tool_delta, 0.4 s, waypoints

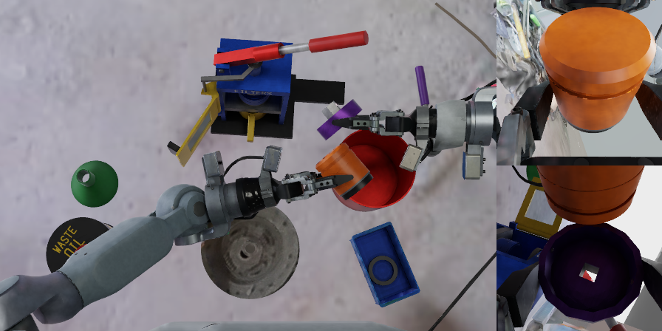R 152 1015 276, -98 19 7, -20 -93 -30, 79. L 169 1038 186, 97 -17 18, -12 -95 -27, 66. Camera 1329, 0 98 19, 100 0 0

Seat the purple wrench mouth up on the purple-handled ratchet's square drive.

R430465455505464527459 L500499500500500500459
